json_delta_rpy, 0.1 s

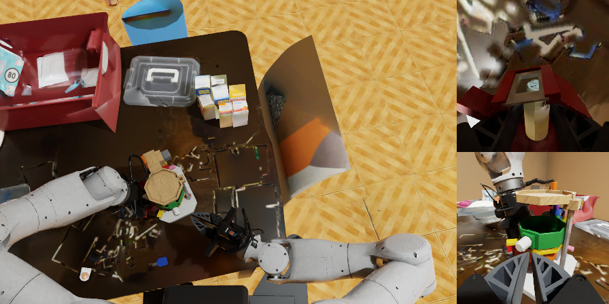R 291 69 150, 49 86 -18, 87 -49 2, 4. L 378 245 50, 16 -23 -96, 84 54 1, 39. Camera 69 -40 1194, 38 2 -92, 1 -100 -1

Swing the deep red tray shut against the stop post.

{"right": {"grip": 0.03}}
